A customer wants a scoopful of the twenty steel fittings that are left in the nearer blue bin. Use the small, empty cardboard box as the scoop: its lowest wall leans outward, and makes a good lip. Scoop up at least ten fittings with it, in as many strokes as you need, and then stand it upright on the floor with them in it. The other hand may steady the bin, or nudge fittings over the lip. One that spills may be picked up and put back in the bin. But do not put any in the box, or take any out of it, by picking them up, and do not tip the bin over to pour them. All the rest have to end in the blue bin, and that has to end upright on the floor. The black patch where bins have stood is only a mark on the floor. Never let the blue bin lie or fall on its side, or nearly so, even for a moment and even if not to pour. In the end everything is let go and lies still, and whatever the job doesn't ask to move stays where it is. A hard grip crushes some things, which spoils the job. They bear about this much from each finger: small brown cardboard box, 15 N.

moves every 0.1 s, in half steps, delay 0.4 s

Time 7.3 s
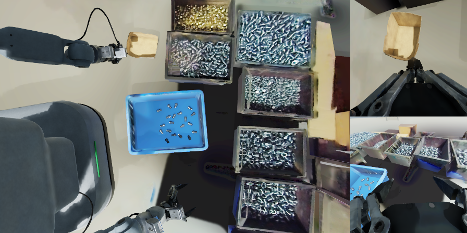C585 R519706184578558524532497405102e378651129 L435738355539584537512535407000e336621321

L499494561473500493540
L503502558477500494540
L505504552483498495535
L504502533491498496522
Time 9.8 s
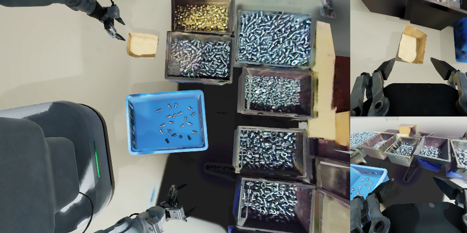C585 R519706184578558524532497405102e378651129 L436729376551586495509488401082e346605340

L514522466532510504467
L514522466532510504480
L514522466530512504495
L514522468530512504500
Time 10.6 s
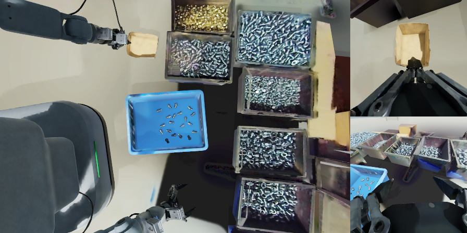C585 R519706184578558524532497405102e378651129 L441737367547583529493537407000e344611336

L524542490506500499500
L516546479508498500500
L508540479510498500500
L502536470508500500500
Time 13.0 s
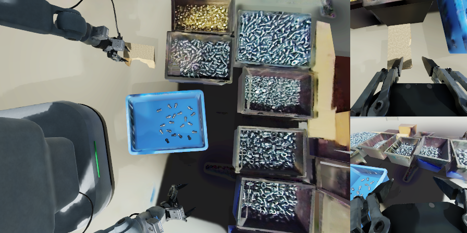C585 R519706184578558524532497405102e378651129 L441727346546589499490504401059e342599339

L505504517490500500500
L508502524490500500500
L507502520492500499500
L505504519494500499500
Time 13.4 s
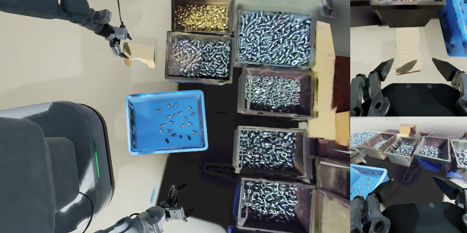C585 R519706184578558524532497405102e378651129 L444727353548587489490493401100e348599343

L503504515492500499500
L507502518492500499500
L503502515
L502502509
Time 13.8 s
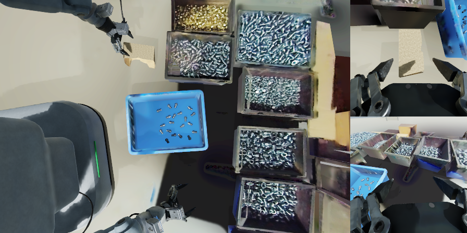C585 R519706184578558524532497405102e378651129 L445727357548586482489486402100e352600345

L500502502
hold
hold
hold
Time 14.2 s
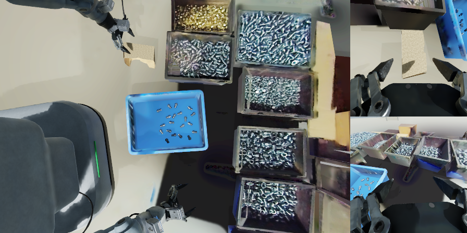C585 R519706184578558524532497405102e378651129 L446728359549585479489482402100e354601346

hold
L510526490499500508500
L520550479497500514500
L526552478497500514500
L516530491499498508500
L513526494
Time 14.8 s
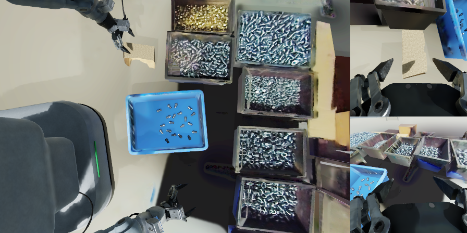C585 R519706184578558524532497405102e378651129 L446729359548585479489482402100e355602346

L511532494
L512534490
L509520496
L507514497500500500495
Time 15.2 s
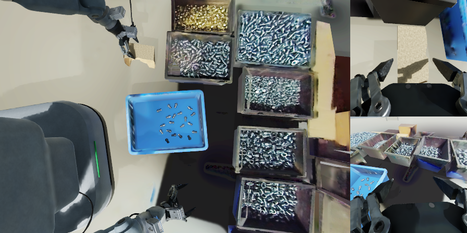C585 R519706184578558524532497405102e378651129 L450736355541588477490479403100e361609347

L505516497500500500495
L505518493500500500493
L505516495500500500494
L507514497
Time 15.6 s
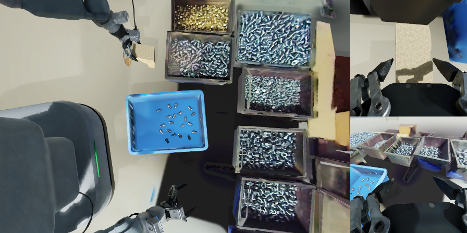C585 R519706184578558524532497405102e378651129 L452741354542588478491480403100e363614345

L505514497
L503514494
L501508496500500502495
L500504498500500502495
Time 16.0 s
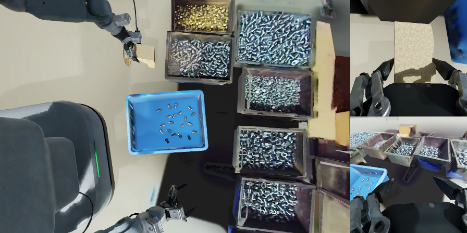C585 R519706184578558524532497405102e378651129 L454744354542588478491480403093e364617344

L500500500500500500493
L498502500500500500493
L498502500500500500493
L500502500500500500493
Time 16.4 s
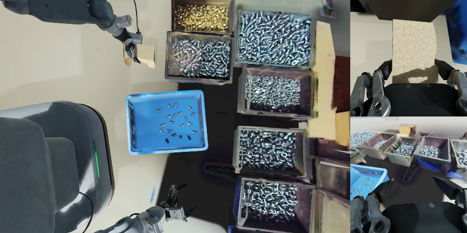C585 R519706184578558524532497405102e378651129 L454746353541588477491480403089e364619344

L498502500500500500494
hold
hold
hold
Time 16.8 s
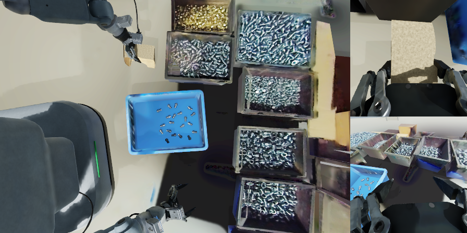C585 R519706184578558524532497405102e378651129 L454746353541588478491480403081e365619344

L500500498500500500506
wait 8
L495464485510498488500
L491428472521498475500
L485412452524502472500
L489410449524502472500
L492418444525506476500
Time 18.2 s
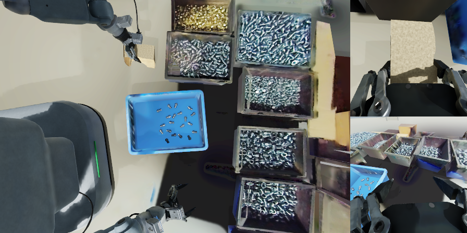C585 R519706184578558524532497405102e378651129 L454745353543588480491482402080e363618344

L495426440524510480500
L506434434526516482500
L509442432529518487500
L513446429529520489500
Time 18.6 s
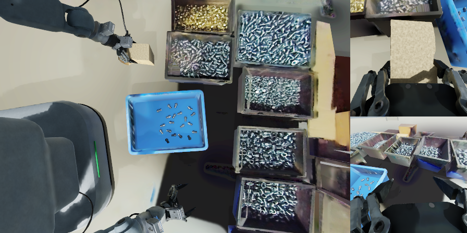C585 R519706184578558524532497405102e378651129 L452730346559580496490502401080e348604342

L514448427529522489500e484488489
L512452427530522491500e487492492
L508454424530520491500
L516458424526522491500
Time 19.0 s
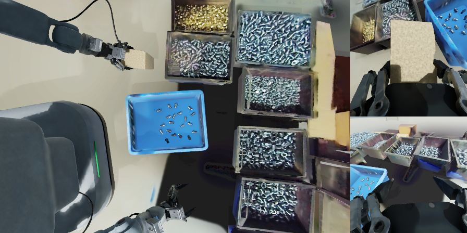C585 R519706184578558524532497405102e378651129 L453717335568573505480525405080e340597338

L520466426524524492500
L517480454513514496500
L525490456509516496500
L538494448516524493500
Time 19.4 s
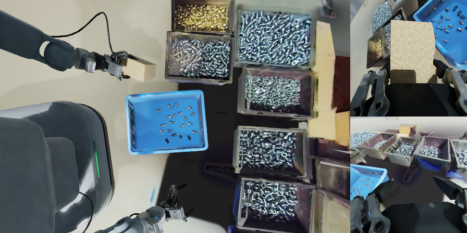C585 R519706184578558524532497405102e378651129 L455707322574566511469548418080e338596337

L532496459513520494500
L536504462509520498500
L547508456509524496500
L546508460509524496500
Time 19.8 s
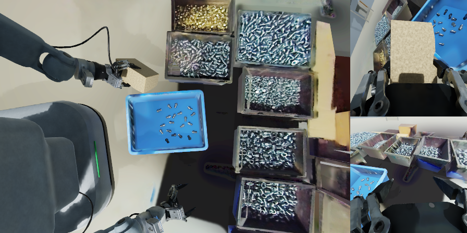C585 R519706184578558524532497405102e378651129 L459704312578562508461558429080e342597339

L544512461509524498500
L550514459511526496500
L549512464509522496500
L548514462507522495500
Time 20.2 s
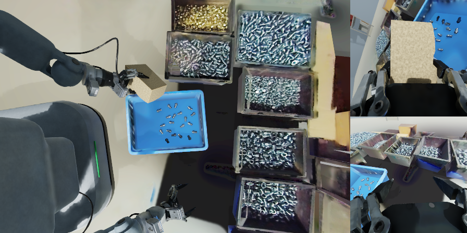C585 R519706184578558524532497405102e378651129 L468704303581559500453564440080e349604342

L553514457509526496500
L548512462509524498500
L550510463509524496500
L552514459509526496500
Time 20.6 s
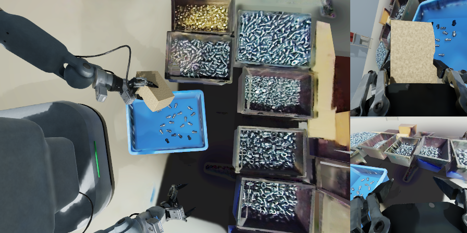C585 R519706184578558524532497405102e378651129 L477706294581557489445569453080e355612343

L547514464509522496500
L549514464509522496500
L550518459509526496500
L549514466509522496500
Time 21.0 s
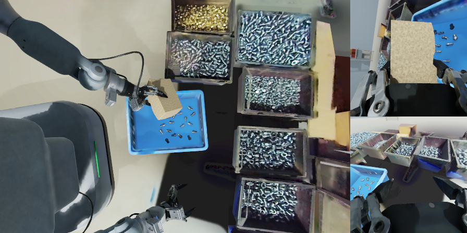C585 R519706184578558524532497405102e378651129 L487709285579556478439573468080e362620342

L544530474507516493500
L542542469506514491500
L533546478505512493500
L529550487506506491500
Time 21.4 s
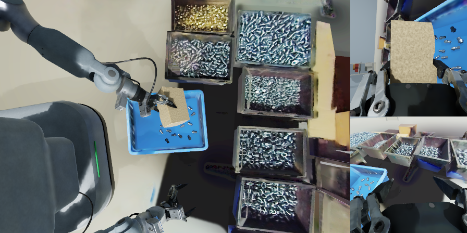C585 R519706184578558524532497405102e378651129 L497711276577555467438576484080e369629339

L526562493505502487500
L519570487502502488500
L510552500
L511542504503500494500
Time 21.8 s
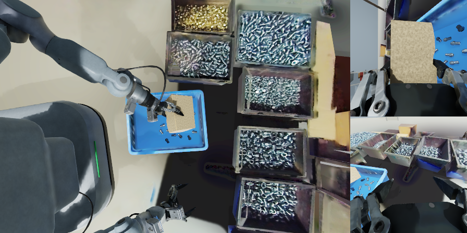C585 R519706184578558524532497405102e378651129 L505718269577552462442581493080e376638334

L514536501501500492500
L509542498501500494500
L508534501
L506526503501498496500
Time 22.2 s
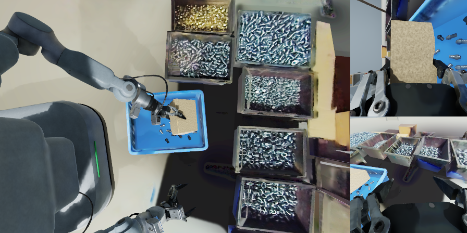C585 R519706184578558524532497405102e378651129 L508728267580546461448585494080e379646327

L506520503
L502520500502500498500
L506516503503500496500
L506514501
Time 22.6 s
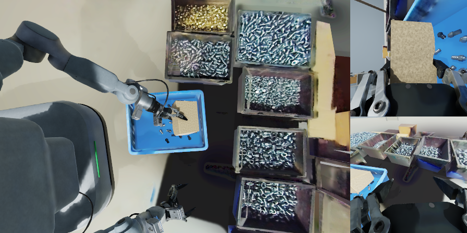C585 R519706184578558524532497405102e378651129 L510734266582543462452588495080e381649323

L504518503500500498500
L504512503
L501508504
L501502504
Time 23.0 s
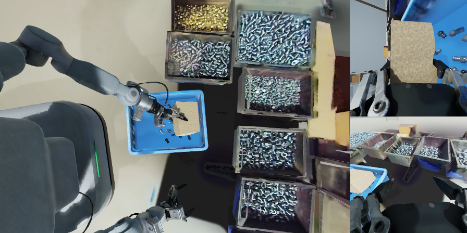C585 R519706184578558524532497405102e378651129 L511738265583541462454589495080e382651321

hold
hold
hold
hold
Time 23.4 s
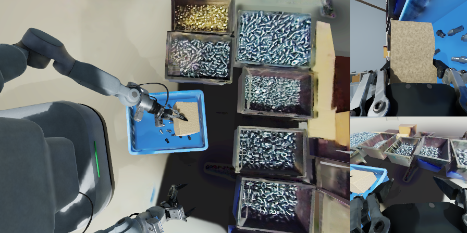C585 R519706184578558524532497405102e378651129 L511740265583540462455589495080e383653319

hold
R489506514497494504460 L513520496
R480512529494488509460 L524542492500502498500
R475514538494486511460 L518544493
R479510539494486509460 L504542503
R477512538494484509460e530494469 L499536506
R477510538494484509465e537494464 L498534502
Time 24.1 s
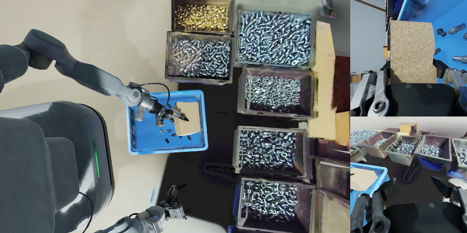C585 R518707185576560525534496406082e379650128 L513742264584539462456589495080e385654318

R475512538494484509481 L478520498501500504500
R474512540494486509492 L459512492500500510500
R477514538494486511500 L442504483499494516500
R477512538494486511500e563490457 L437500478498488520500
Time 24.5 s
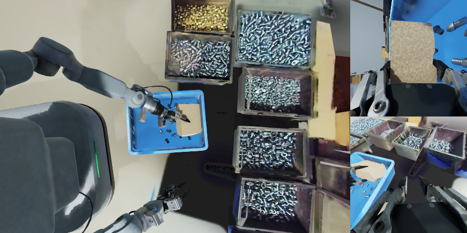C585 R513710192568567530544495410026e383650125 L515749264584539461456590495080e388656314

R479510537494486509500e597472427 L431494469496486522500
R477512536492482509500 L431492467496484522500
R474512540494482509500 L431490467494484523500
R475514536492484509500 L431490469494484523500
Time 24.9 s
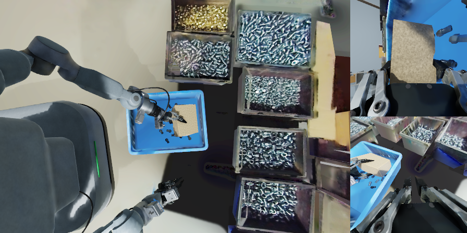C585 R507713200559574533553496415013e390650121 L508749263582544464451587494080e384656314

R475518534492484511500e603470470 L436492482494490521500
R475516534492484511500e603472481 L440492493494498519500
R480514533492484509500 L477486506495500528500
R477514536492484509500 L511478506491500535500
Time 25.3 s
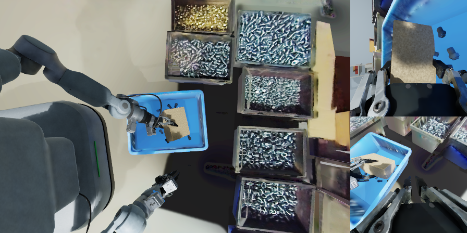C585 R502716207550579536562497421013e409645110 L496748257578556473439578485080e374653315

R477516534492486509500 L527480507489500537500
R477516534493486507500 L529482507491500535500
R473518546495490505500 L531484510491500535500
R471516560499492504500e546516539 L533486508491500535500
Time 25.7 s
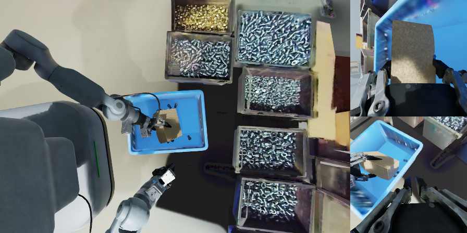C585 R497719215540584537570499428013e428640107 L488746256568568472426565480080e371651318

R467516567502498502500e530526544 L533490510493498529500
R474514564502502498500 L531492510493498525500
R472514562502502498500 L522498510496498524500
R473522556503510496500 L527498509495498526500
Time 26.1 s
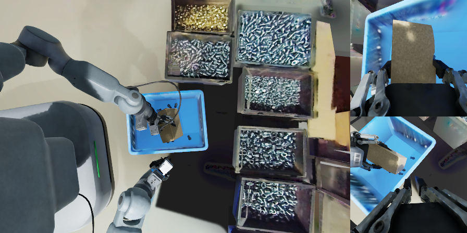C585 R492722223533587536575500434013e441639110 L492743257546582466411540477080e383652320

R471528560503514496500e510534557 L526500505493500529500
R469528545502510500500e526516544 L523500506494500521500
R484534534500516498500 L524504511493498525500
R490548531500528498500 L519508508491500535500
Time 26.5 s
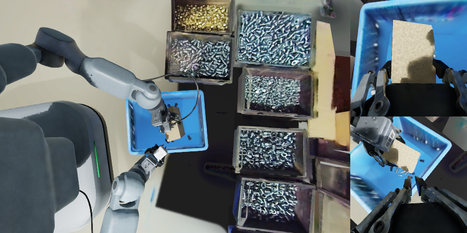C585 R487724236535586537574500432013e444646120 L497742259530588463406521475080e396653320

R473564534502534500500 L533506510491498537500
R480568521500536500500e460544570 L532510514493498537500
R485566514498534502500e463536566 L519510510496498522500
R488554512498528502500 L509506508499498508500
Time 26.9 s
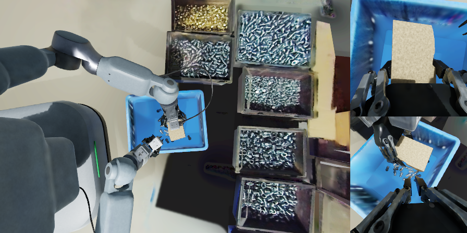C585 R484730245541585534564500424013e444652131 L500743259512590458403501475080e411653317

R488544510498524500500 L493504503e508488514
R496528501498514500500 Le507486518
R495524503500510500500 L497502504
R500522502500512500500
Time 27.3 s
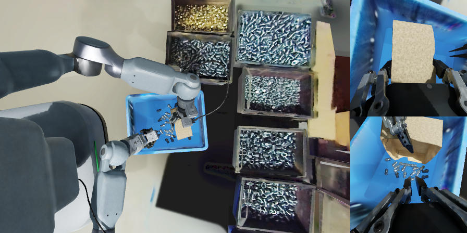C585 R480741251548584524544501410013e436661144 L506744261495589454405482475080e428650311

R495520505500512502500
R497518504500510500500
R498516502498510500500 Le505488515
R496518501498508500500 Le507486516
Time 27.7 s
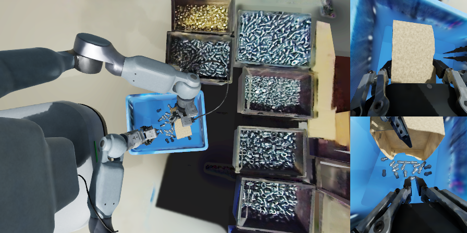C585 R479747252551584519535500406013e432663151 L505744261494588454405481475080e429649313

R497516504500508500500 L500500508
R498514502500508500500 L502500502
R500508502
Re507498503
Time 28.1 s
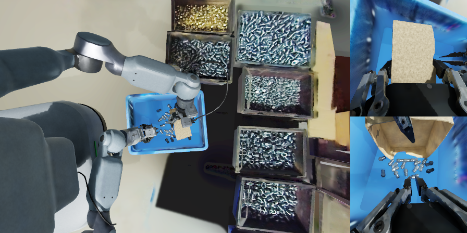C585 R478750254552584515528500404013e429665156 L505744260494588453405480475080e429648314

Re510498500
hold
hold
hold
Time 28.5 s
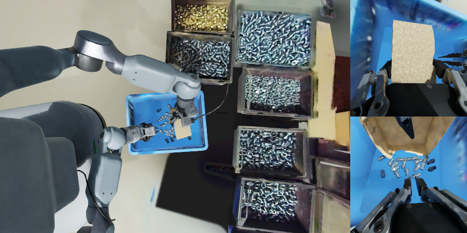C585 R478752254552584513524500403013e428665158 L505744261494588453405480475080e430648314

hold
hold
hold
hold
